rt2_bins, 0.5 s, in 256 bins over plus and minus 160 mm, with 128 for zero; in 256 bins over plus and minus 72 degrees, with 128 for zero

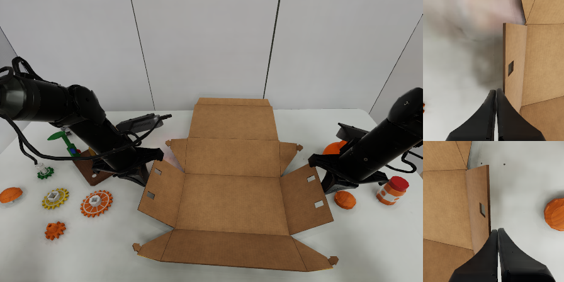R 307 -261 73, 10 30 -95, -7 -95 -31, 0. L 337 142 73, 4 -32 -95, -8 -94 32, 0. Camera 15 -16 491, 73 1 -68, -1 -100 -2

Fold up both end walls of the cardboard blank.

0 132 153 142 119 129 128 255 127 102 142 136 128 128 255
